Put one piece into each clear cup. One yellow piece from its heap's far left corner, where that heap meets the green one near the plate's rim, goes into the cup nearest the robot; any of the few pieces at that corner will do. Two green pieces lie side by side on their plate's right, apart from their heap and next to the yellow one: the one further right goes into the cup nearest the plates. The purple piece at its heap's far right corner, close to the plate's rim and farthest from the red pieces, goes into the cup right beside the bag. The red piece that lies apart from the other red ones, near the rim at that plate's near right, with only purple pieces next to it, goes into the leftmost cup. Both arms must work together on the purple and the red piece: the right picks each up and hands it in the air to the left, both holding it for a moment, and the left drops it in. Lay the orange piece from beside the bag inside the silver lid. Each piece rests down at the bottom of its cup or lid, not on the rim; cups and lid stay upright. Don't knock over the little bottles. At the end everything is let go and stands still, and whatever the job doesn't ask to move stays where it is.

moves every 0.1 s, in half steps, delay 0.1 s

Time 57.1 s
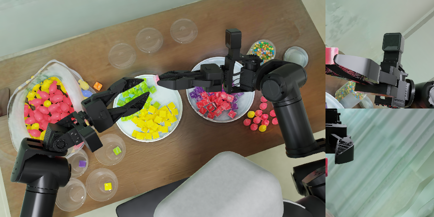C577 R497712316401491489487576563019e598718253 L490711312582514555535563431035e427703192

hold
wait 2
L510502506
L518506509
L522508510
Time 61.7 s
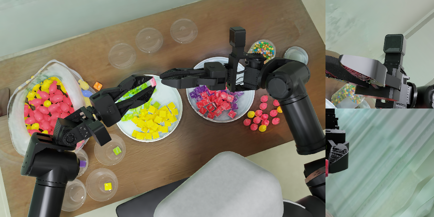C577 R500711317401491490486576563031e605715256 L495713316583513555536563431019e430706196

L495502496
hold
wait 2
L488512487499500504500e496498488
L456540458494502517500e483488461
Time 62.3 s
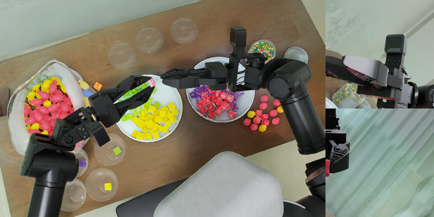C577 R500711317401491490487576563031e606715256 L494713315582514555536563431019e429705194

L418574417485504535500e465470429
L383596380476506553500e451448404
L362602345469512565500e443424392
L351590319463520574500e441400396
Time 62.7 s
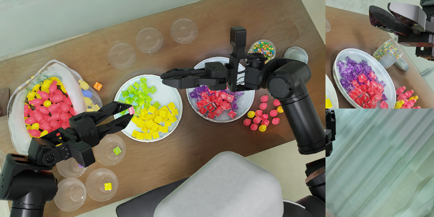C577 R500711317401491490487576563031e606715256 L476730295577544547513560421019e422697181

L350570310459526580500e443382414
L358538317457532580500e448372439
L377508340459536574500e455376468
L398490375465536564500e465390491
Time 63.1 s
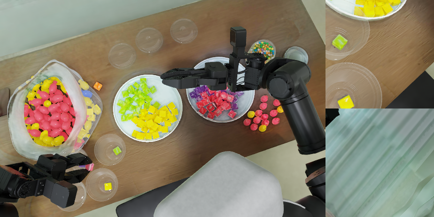C577 R500711317401491490487576563031e606715256 L446743257543589512469528409019e412675165

L427480412473530548500e474416505
L458484452483518528500e486450508
L487492484493508512500e494480504
L497498497
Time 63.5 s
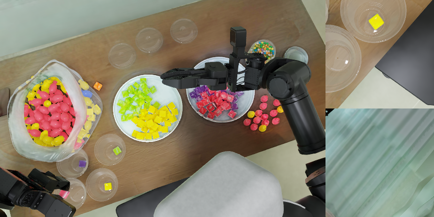C577 R500711317401491490487576563031e606715256 L432740241516598491449501414019e407660165

hold
hold
hold
hold
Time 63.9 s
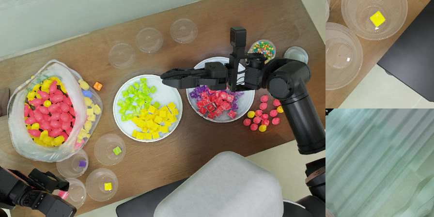C577 R500711317401491490487576563031e606715256 L432740241515598491449500414019e407661165

L499514497e504516495
L495546496501498498500e512540492
L498582493501496498500e521566491
L512602492e528580494
L528596494e527576502
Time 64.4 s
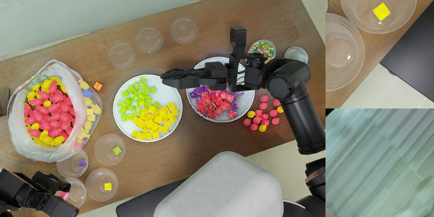C577 R500711317401491490487576563031e606715256 L431752240514599492449500414019e409668164

L527564497499502497500e519552505
L515526501e509522505
L503506503
hold
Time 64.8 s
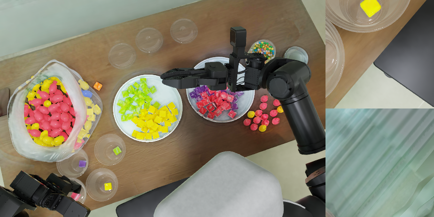C577 R500711317401491490487576563031e606715256 L435762239515598491449500414019e413678164

hold
hold
L498500499500500500514
L498500499500500500506
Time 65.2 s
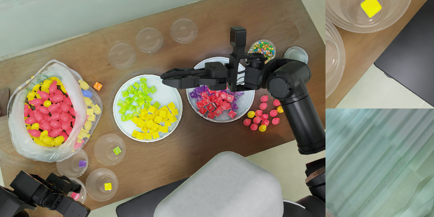C577 R500711317401491490487576563031e606715256 L435762239515598491449500414020e413678164

hold
hold
hold
hold
